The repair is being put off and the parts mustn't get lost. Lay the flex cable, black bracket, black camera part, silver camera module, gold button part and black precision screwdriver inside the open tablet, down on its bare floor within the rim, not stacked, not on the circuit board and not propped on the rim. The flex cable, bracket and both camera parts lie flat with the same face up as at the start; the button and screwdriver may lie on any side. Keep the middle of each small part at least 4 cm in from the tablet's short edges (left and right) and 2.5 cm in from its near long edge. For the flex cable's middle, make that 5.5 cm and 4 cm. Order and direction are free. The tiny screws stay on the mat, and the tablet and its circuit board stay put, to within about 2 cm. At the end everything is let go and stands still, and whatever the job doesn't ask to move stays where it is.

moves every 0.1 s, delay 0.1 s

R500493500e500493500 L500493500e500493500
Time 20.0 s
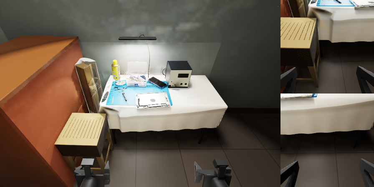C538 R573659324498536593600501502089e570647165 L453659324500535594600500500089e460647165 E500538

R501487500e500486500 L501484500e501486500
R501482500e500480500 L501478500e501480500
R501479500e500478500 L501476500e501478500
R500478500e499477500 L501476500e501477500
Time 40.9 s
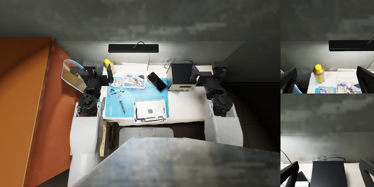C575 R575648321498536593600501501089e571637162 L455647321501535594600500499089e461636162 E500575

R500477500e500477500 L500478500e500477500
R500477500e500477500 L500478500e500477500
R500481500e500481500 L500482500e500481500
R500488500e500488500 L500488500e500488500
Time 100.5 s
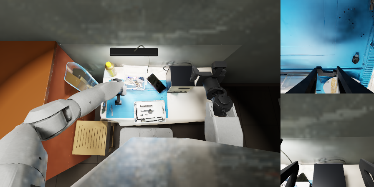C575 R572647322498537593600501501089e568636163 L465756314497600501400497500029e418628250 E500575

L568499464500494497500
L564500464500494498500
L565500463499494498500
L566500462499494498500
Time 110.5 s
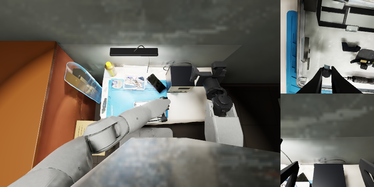C575 R572647322498537593600501501089e568636163 L534760288501600500402501479014e462642237 E500575

L499508500
L503505500
L504502501
L502501502500501500514
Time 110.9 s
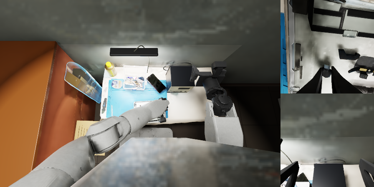C575 R572647322498537593600501501089e568636163 L533764287500600500402500478014e464642237 E500575

L500501502500501501511
L500500502500500501507
L501499501
hold
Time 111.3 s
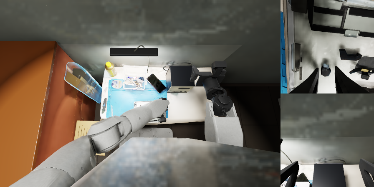C575 R572647322498537593600501501089e568636163 L533764288500600500402499478024e465642238 E500575

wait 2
L501487500
L499475500
L487466499501501498540
L480479499500500499540
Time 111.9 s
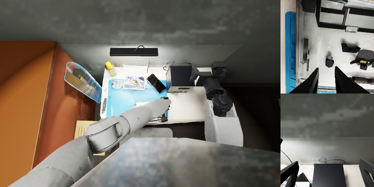C575 R572647322498537593600501501089e568636163 L535757289500600501402500480030e461642237 E500575

L463480495499499501540
L448486492499500502534
L461491493500500500523
L450498494500500501510
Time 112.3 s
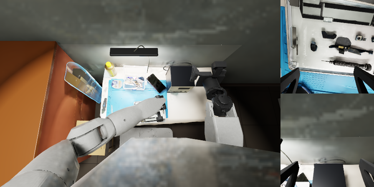C575 R572647322498537593600501501089e568636163 L524749288500600501402500480085e445641234 E500575

L440497492
L432493491
L421496493
L419496492
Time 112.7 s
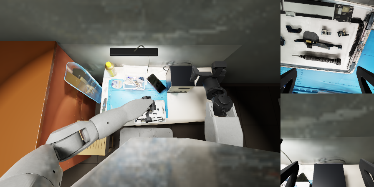C575 R572647322498537593600501501089e568636163 L504747287501600501402501480089e428638231 E500575

L428496491
L439495491
L455496493e471487486
L469496495e481491488
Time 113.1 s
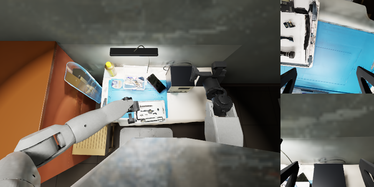C575 R572647322498537593600501501089e568636163 L478745285499600501402499479089e410632227 E500575

L487499494
L496500494
L500500496
L500499497
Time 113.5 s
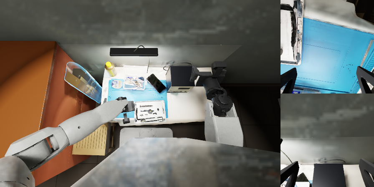C575 R572647322498537593600501501089e568636163 L473745285499600501402499479089e406630224 E500575

L500499497
L500500498
L500500498
hold
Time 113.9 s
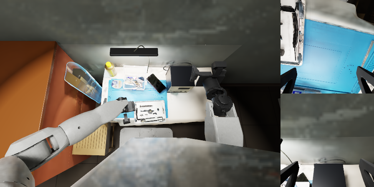C575 R572647322498537593600501501089e568636163 L473745285499600501402500479089e406630224 E500575

hold
hold
hold
hold
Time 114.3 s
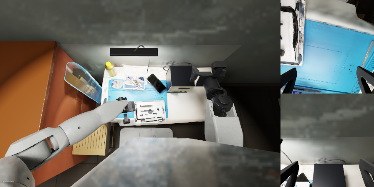C575 R572647322498537593600501501089e568636163 L473745284499600501402500479090e406630224 E500575

hold
hold
hold
hold
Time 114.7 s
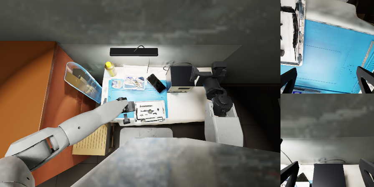C575 R572647322498537593600501501089e568636163 L473745284499600501402500479090e406630224 E500575

hold
hold
hold
hold
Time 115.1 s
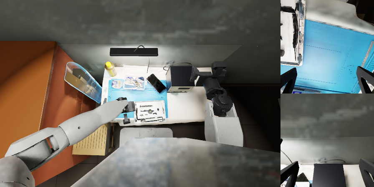C575 R572647322498537593600501501089e568636163 L473745284499600501402500479090e406630224 E500575

done
